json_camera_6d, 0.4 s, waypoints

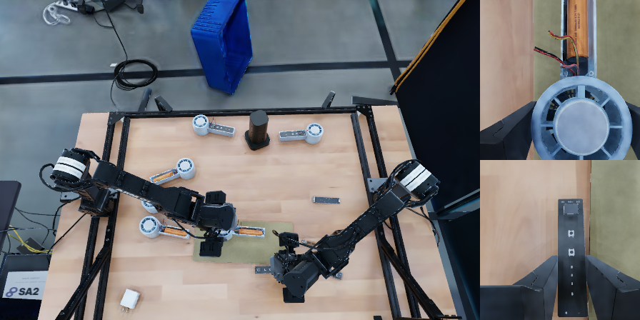R 105 326 945, -56 36 75, -2 -91 42, 19. L -47 210 965, 44 40 80, -6 91 -42, 59. Camera 1035, 0 -42 -91
{"right": {"position": [0.105, 0.326, 0.945], "rotation": [-0.827, -0.218, -0.519, -0.023, -0.908, 0.418], "gripper": 0.019}, "left": {"position": [-0.047, 0.210, 0.965], "rotation": [0.894, -0.137, -0.427, -0.062, 0.905, -0.420], "gripper": 0.059}}

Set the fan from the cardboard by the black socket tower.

{"right": {"position": [0.075, 0.257, 0.948], "rotation": [-0.830, -0.245, -0.500, 0.017, -0.908, 0.418], "gripper": 0.006}, "left": {"position": [-0.035, 0.236, 0.987], "rotation": [0.896, -0.179, -0.407, -0.010, 0.907, -0.421], "gripper": 0.043}}
